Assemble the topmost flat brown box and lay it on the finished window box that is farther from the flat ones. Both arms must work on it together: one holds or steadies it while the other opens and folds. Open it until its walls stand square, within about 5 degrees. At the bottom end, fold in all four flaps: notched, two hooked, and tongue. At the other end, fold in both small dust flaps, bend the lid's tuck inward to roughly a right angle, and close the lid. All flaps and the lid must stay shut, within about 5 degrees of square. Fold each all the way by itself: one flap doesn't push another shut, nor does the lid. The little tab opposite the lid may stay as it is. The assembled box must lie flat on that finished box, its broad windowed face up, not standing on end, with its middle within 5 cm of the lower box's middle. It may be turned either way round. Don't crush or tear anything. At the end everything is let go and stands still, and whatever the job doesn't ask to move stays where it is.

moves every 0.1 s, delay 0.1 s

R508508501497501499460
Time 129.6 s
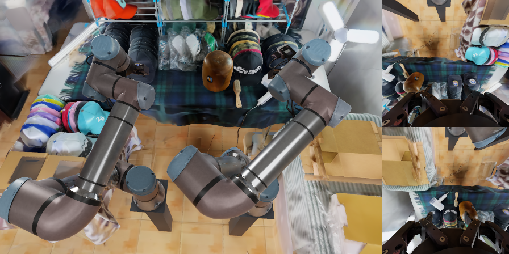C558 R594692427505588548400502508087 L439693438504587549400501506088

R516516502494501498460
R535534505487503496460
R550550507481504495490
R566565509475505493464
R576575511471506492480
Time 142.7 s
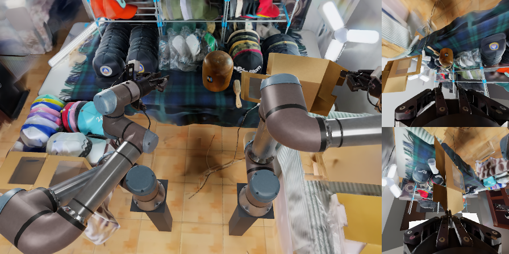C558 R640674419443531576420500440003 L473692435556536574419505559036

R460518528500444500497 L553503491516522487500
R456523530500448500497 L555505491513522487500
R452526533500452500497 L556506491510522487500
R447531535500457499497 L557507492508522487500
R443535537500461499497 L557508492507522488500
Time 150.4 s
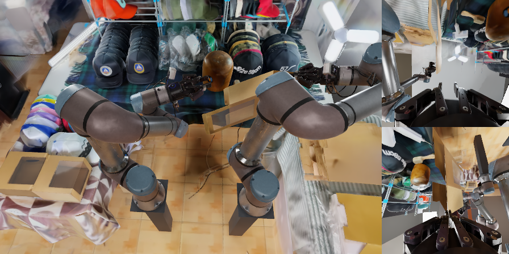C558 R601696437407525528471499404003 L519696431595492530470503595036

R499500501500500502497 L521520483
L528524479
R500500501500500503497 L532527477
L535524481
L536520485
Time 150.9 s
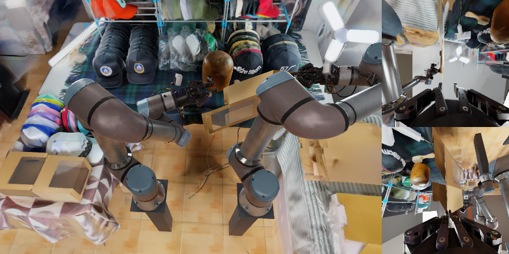C558 R601696437407523528471498404003 L526701426595492530470503595036

L534513492
L532508498
L526504501
L520501503
L514500503500500499465
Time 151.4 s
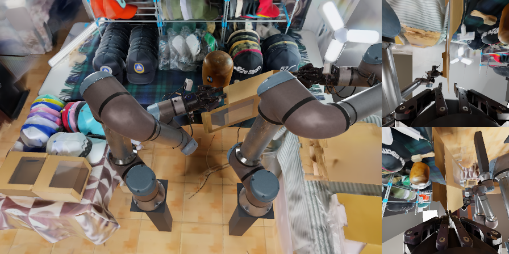C558 R601696437406522528471498404003 L535705424595492530470503595036

L509499502500500499465
L505499501500500500465
L503499501
L501499500500500500474
L501499500500500500488
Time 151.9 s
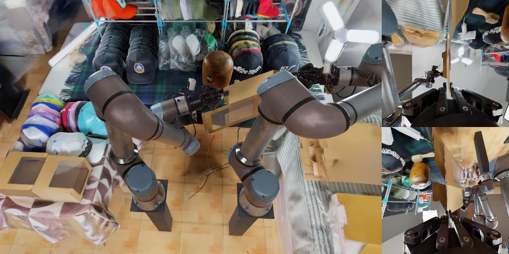C558 R601696437406522528471498404003 L538705425595492530470504595008

hold
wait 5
R499499500500499500497 L500501499496500499498
R500499501500497500497 L500501498492500498498
R500499503500494500497 L501500495484501495498
R500500505500491500497 L501500492476502493498
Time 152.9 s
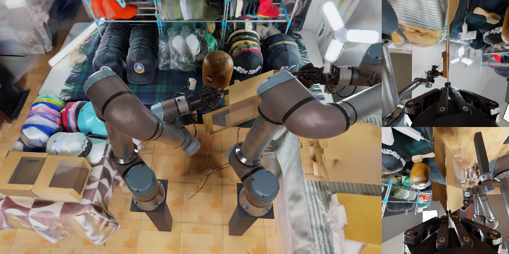C558 R601696437406523527472498404003 L538705425595491530470506595003

R501501506500488501497 L502499490469503491498
R501501507500486501497 L502498488464503490498
R501501508500484500497 L502496487461504490498
R501501508500483500497 L502495487460504489498
R501501509500483500497 L502494488459504489498
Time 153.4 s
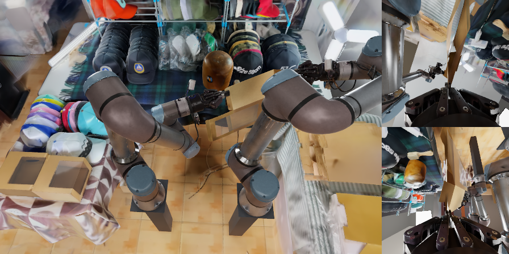C558 R602696439404523515484498401003 L539704422595491530475538589003

R500501509500483500497 L502493488459504489498
R500501509500483500497 L502492489458504489498
R500500509500483500497 L501492490458504489498
R500500509500483500497 L501491491458504489498
R499500509500483500497 L500490491458504489498
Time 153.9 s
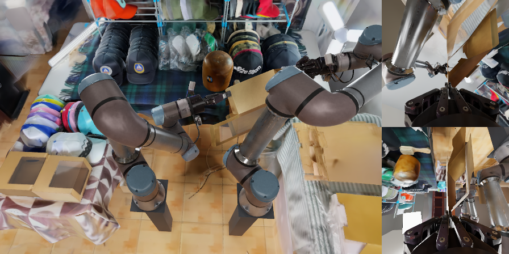C558 R602696441403523498501498400003 L540702418595491530486574566003

R499501509500483500497 L500489492458504488498
R499501509500484500497 L500489493458504488498
R499501509500484500497 L500489495460503489498
R499501509500485500497 L499489496462503490498
R499501507500488500497 L499491497469503492498
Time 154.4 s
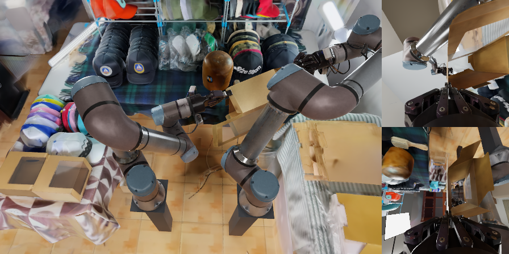C558 R601695444405524482519498402003 L540698416595491530500596529003

R499501506500490500497 L499492498475502493498
R499501504500494500497 L499495499483502495498
R500501503500496500497 L499497499490501497498
R500501502 L499498499494501498498
R500501501 L500499499
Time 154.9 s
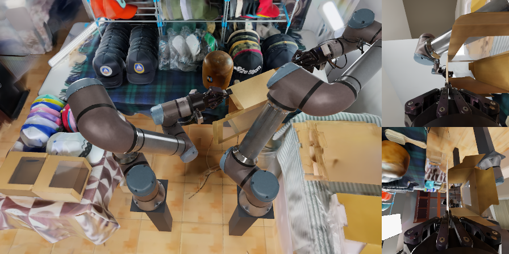C558 R601695445407524473528498404003 L540696416595491530507600505003

L500500500
hold
hold
hold
hold
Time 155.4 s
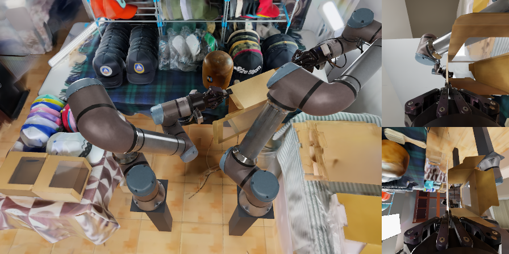C558 R601695445407524472529498404003 L540696416595491530508600503003

hold
hold
hold
L500500500501500500514
L500500500501500500513
L500500500501500500513
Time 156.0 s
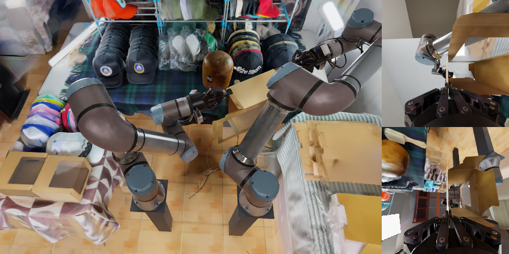C558 R601695445407524472529498404003 L540696416595491530508600503003

L500500499500500501513
L505499501500499501506
L510499502
L518498503500498500500
L525497505
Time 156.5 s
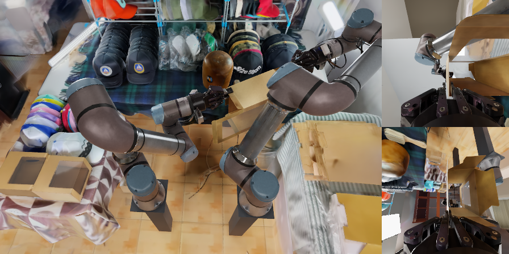C558 R601696445407524472529498404003 L541696416595492530508600503016

L524498505
L521498504
L515499503500499500485
L509500502500499500485
L505500501500499500485
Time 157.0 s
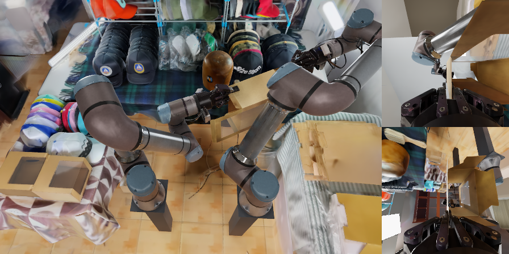C558 R601696445407524472529498404003 L547695417595491531508600503016

L503500500
R500500500500500500519 L502500500500499500493
R500500500500500500520
R499500500500500500520
R499500500500500501520
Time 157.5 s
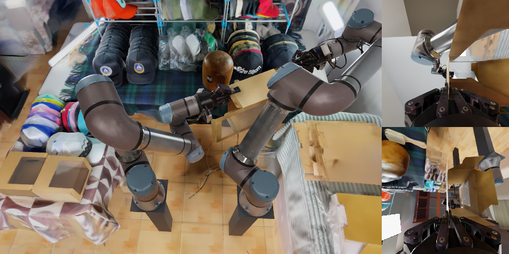C558 R601696445407524472528498404007 L548695418594491532508600503003

R506498502500500500511
R512497503
R524495508499500500500 L498501500
R534494511497500500500 L497501500
R529500515485503497500 L492503503502501500498
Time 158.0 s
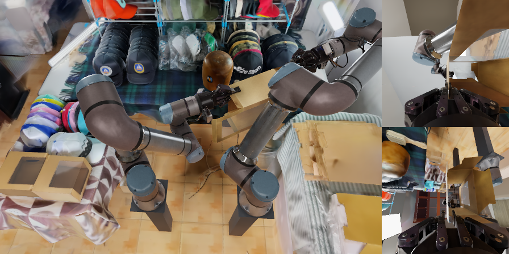C558 R603695446407524472528498404022 L548695418594491533508600503003

R520506518474505495500 L486504505503502500498
R504516521460508491477 L479506508505503500498
R490524523449509489477 L474509510506503500498
R480529525441511488477 L470510512507503500498
R474533526436511487490 L468511512508503501498
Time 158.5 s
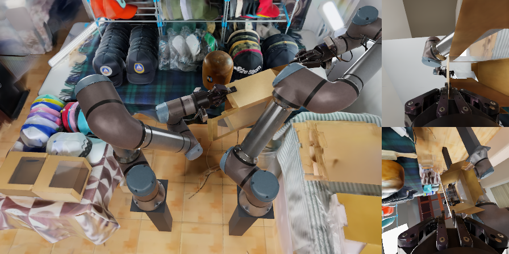C558 R608697452407522471522468408017 L544696419595490530508599507003

R471535526434512486488 L466512513508503501498
R470536526432512486500 L466512513508504501498
R470535525435512486500 L467511512507504500498
R472533524438511487500 L469510512507503500498
R478526519452509490500 L476507509506503500498
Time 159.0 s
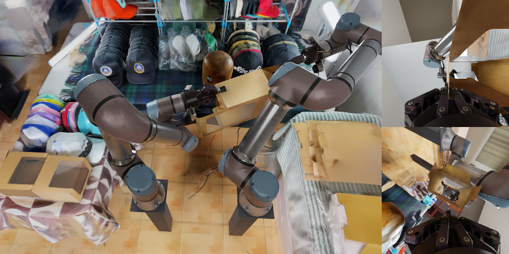C558 R599707459406517469502415448000 L534700423596489526508599514003

R483520515464506493500 L482506507504502500498
R489513509478504496500 L488504505503501500498
R494508506487502498500 L493502503
R497505503493501499500 L496501502
R499503502497501499500 L498500501
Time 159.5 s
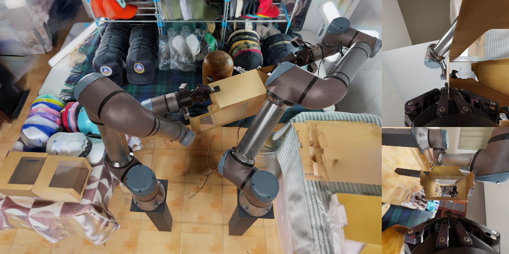C558 R594712463406514470492402481000 L529701424596488524508598518003

R499502501
R499502501
hold
hold
hold
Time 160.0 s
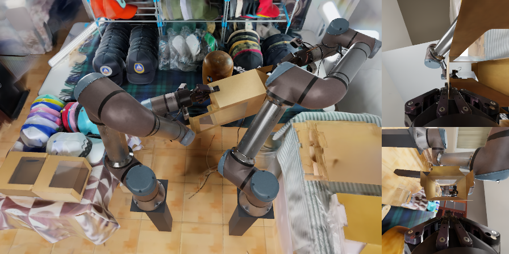C558 R594713463406514470491402483000 L528701425596488524508598519003

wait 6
R492504501500501502500
R484507502501502503500
R462510497501502503500
R444511492
R451511477
R463512463
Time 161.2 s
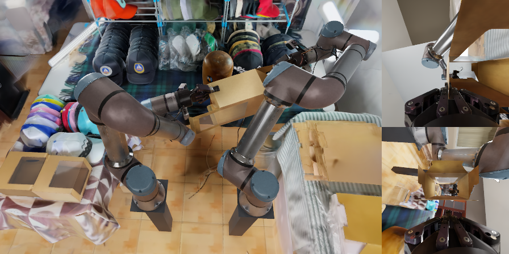C558 R586715463405512472493402482000 L528701425596488524508598519003

R472512452
R477513445
R481512449
R482511454
R483508466
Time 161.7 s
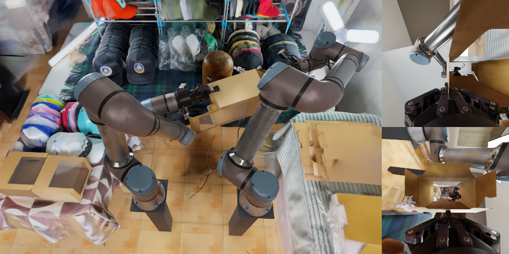C558 R577718449405512472493402482000 L528701425596488524508598519003

R483507475
R487504484
R490503491
R520489493
R548475493
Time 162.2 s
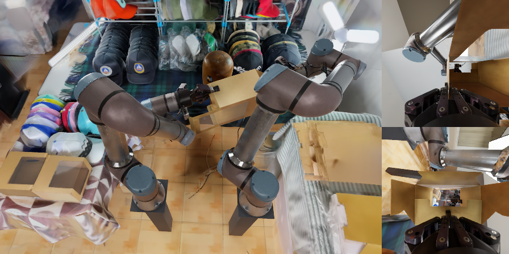C558 R573720442405512472493402482000 L528701425596488524508598519003

R572449479
R588428466
R571415464
R550409467
R510430472
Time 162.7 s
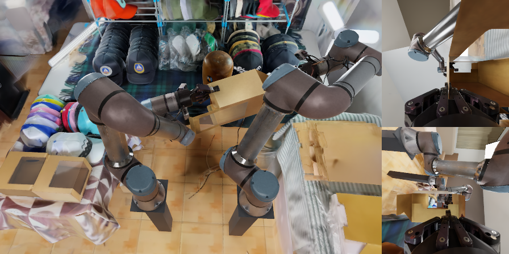C558 R592704436405512472493402482000 L528701425596488524508598519003

R478452475
R468488484
R469517491
R469543498
R470560502
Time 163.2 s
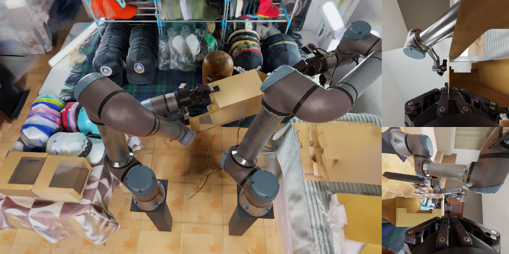C558 R590693429405512472493402482000 L528701425596488524508598519003

R467559501
R463553499
R466539497
R470526496
R479516497
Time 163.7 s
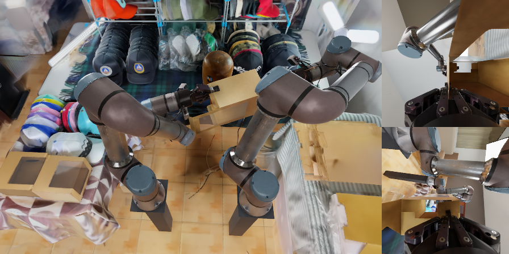C558 R580708429405512472493402482000 L528701425596488524508598519003

R486509497
R492505499
R496503499
R498502500
hold
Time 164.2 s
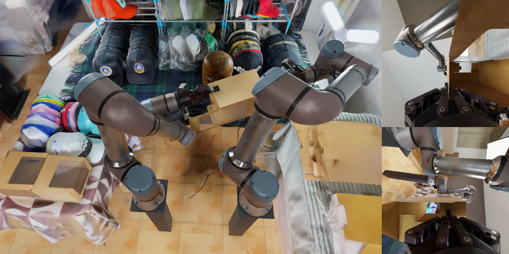C558 R576711428405512472493402482000 L528701425596488524508598519003

R525516510
R551530519
R576569532
R592603541
R577614538
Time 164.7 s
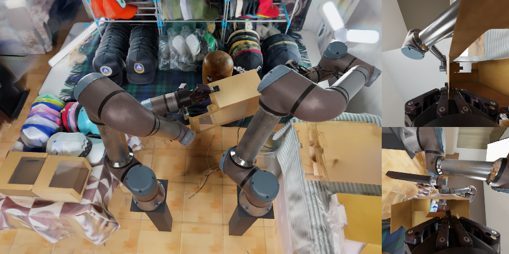C558 R585718433405512472493402482000 L528701425596488524508598519003

R558615533
R518590518
R485566505
R471526495
R466495489
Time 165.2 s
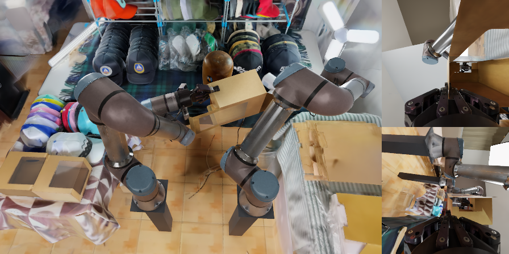C558 R598747441405512472493402482000 L528701425596488524508598519003

R464467483
R463449480
R460450479
R457457480
R461471484
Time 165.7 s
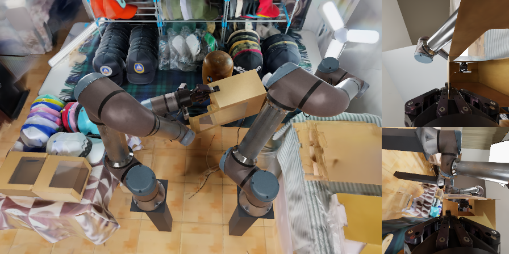C558 R587739436405512472493402482000 L528701425596488524508598519003

R465482487
R475490491
R483495494
R516489498
R546481501
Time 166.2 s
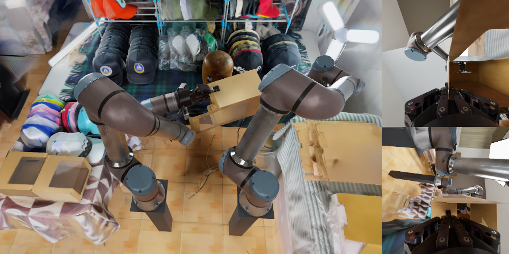C558 R577734432405512472493402482000 L528701425596488524508598519003

R571465495
R588453489
R579463467
R566477447
R527491445
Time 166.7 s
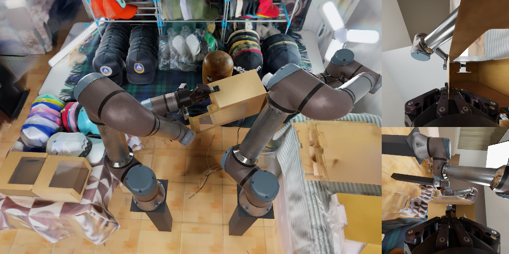C558 R596724430405512472493402482000 L528701425596488524508598519003

R493501449
R471500483
R461498515
R454495539
R448494554
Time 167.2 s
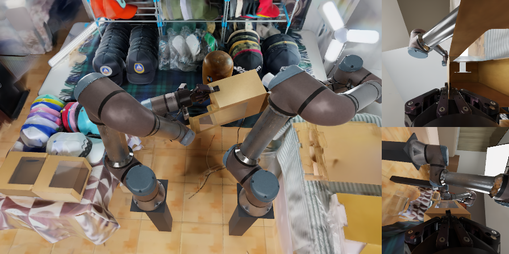C558 R596723420405512472493402482000 L528701425596488524508598519003

R447495548
R447497539
R454499524
R461501513
R472501506
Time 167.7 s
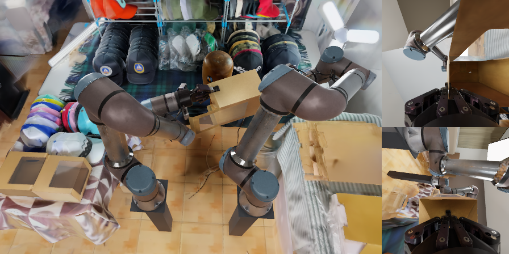C558 R580722433405512472493402482000 L528701425596488524508598519003

R482501502
R502492506
R518483511
R529467518
R535454523
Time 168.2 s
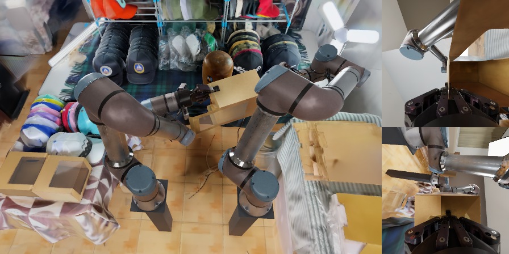C558 R576720434405512472493402482000 L528701425596488524508598519003

R534445526
R531440527
R529443525
R528448523
R521463517
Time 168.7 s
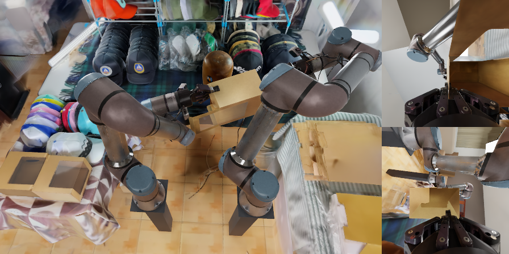C558 R586705442405512472493402482000 L528701425596488524508598519003

R515476511
R509487506
R505494503
R503498501
hold
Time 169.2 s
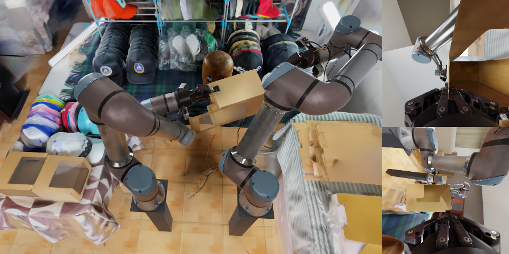C558 R590697446405512472493402482000 L528701425596488524508598519003

R500502499
R499502499
R498502499
R498502499
R498501499
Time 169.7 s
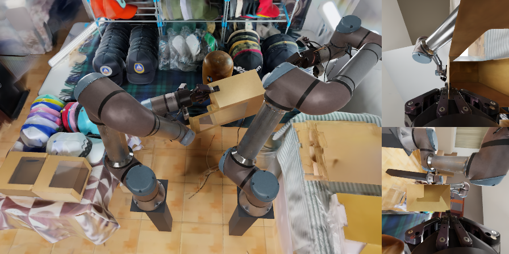C558 R590697446405512472493402482000 L528701425596488524508598519003

hold
hold
hold
hold
hold
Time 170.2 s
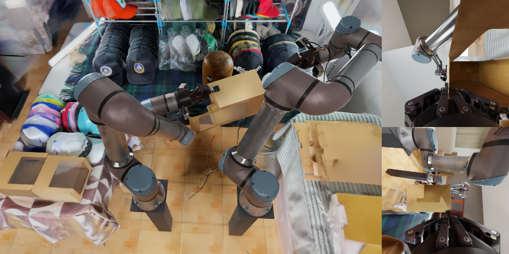C558 R590697446405512472493402482000 L528701425596488524508598519003

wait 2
R500498500498501500500 L498500502497498502498
R500497499497503499500 L495499505495496504498
R498494496493507498500 L490498510489491509498
R497490493490511497500 L485497515484487514498
R495487490486516496500 L479496521478482519498
R494484488482520495500 L474496525473478524498
R493481486480522494500 L469496527470475527498
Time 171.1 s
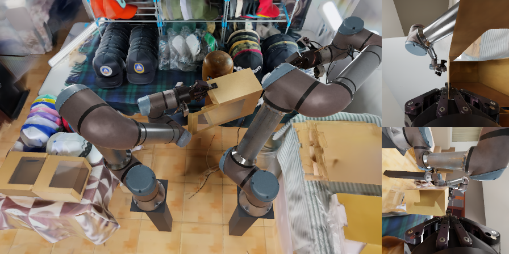C558 R589694444403512479489401490000 L525700428594501534497600506003

R492480485479524493500 L466496528468473529498
R492480485478524493500 L463494529467472530498
R492480484478525493500 L461494529466470531498
R492480484478525493500 L459492530465469532498
R492480484478525493500 L458491530464469533498
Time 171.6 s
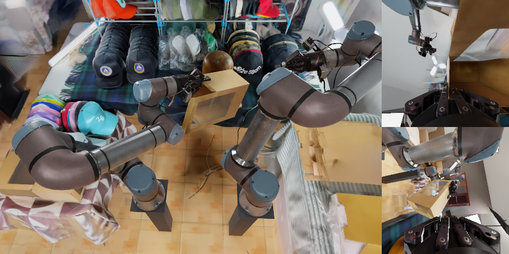C558 R587688440402518500482403516000 L517699437578538550474592471003

R492480485478525493500 L456491529463468532498
R492480485478525493500 L456491527462468530498
R491479485477525493500 L456493524462468523498
R490479485477526493500 L457496522462468516498
R482477486477526493500 L459500518463467507498
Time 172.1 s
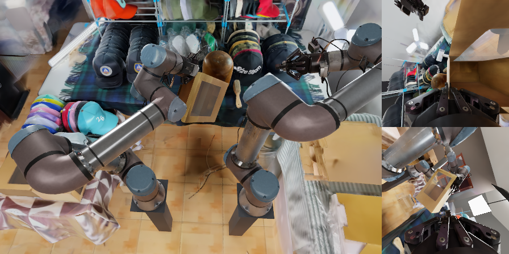C558 R584682435406529520482411542000 L505697445545576547467563430003

R474474488476527493500 L461504516463466499498
R459470491475528493500 L462507513464465493498
R446465493474530492500 L463509512464463489498
R432461496473531492500 L463509512465462487498
R421458497472532491500 L463510512465462485498
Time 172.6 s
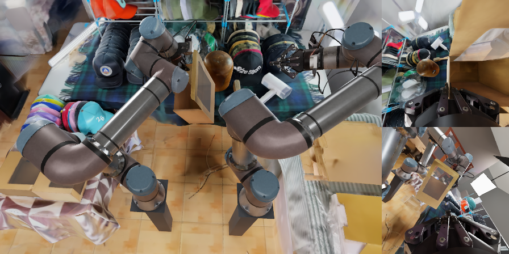C558 R575673432418544536490427567000 L493698450533590528498530405003

R414455498472532491500 L464510512465462485498
R413455498473532491500 L464510512465462484498
R430463498479526494500 L473507509473471488498
R429463498479526493500 L473507509473471488498
R444469499484521495500 L481504506481479492498
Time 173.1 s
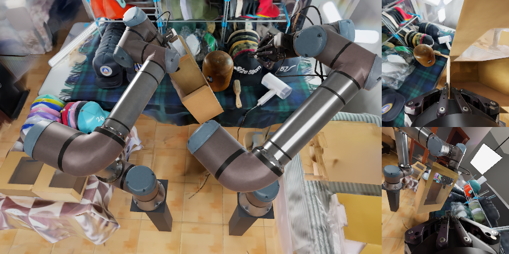C558 R553662430435563543507448585000 L483701453541591510536494407003

R441467499483521494500 L478505507479476491498
R453473499487517496500 L483504506484482493498
R445471500484520495500 L479505507480478491498
R437468501482523494500 L476506509476474489498
R433477505481523494500 L474507509474472488498
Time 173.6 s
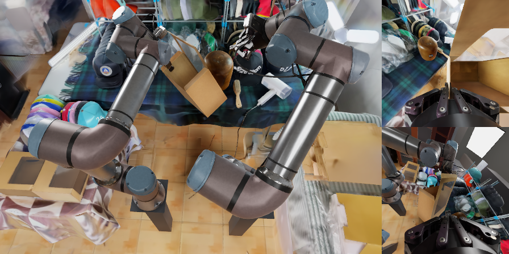C558 R536653429448574543522463590000 L477703454548588502555472421003

R432484509482523494500 L473507510473471488498
R439503515486518495500 L477506508477475490498
R446519520490514496500 L481505507481479492498
R458530521494509498500 L487503505487486494498
R468536521496505499500 L492502503492491497498
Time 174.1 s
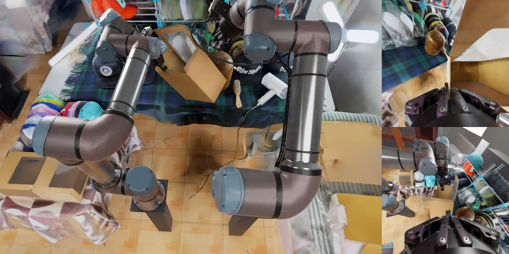C558 R517650431462584539539477589000 L470705457558581496568448448003

R478533517498503499500 L495501502496495498498
R486527513 L497500501498497499498
R492518509
R496512506
R498507504
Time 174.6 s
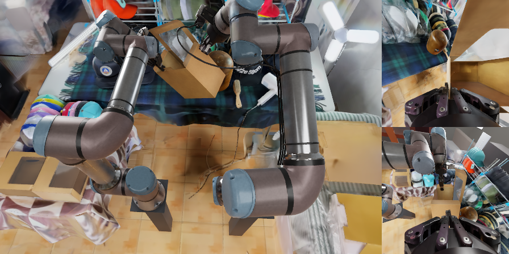C558 R510658435464585538541478588000 L468705457561579495570444455003

R499505503
R500503502
R500503502
R500502501
hold
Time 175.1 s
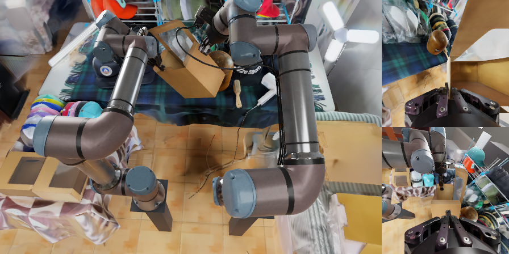C558 R510659436464585538542478588000 L468705457561579495570444455003

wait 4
R492505507499499502500
R483511515499499503500
R473515520499499503500
R467518523
R466520523
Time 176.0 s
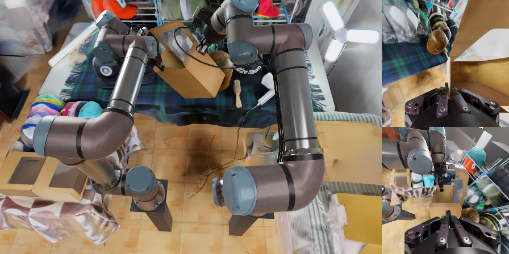C558 R507662439462585537541480589000 L468705457561579495570444455003

R468520521
R476521517
R483521513
R491520509
R498519505
